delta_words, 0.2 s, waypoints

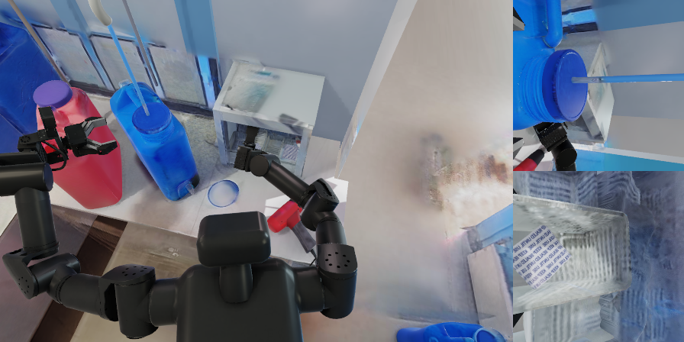R -12 1107 765, 19 77 61, 95 0 -30, 68. L -445 740 592, 83 22 51, 52 1 -85, 95. Camera 1185, 0 85 52, 100 0 0

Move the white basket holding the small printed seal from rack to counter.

R left 10 down 1 near 25 ccw 3 close 14 L right 0 tipaway 0 open 1
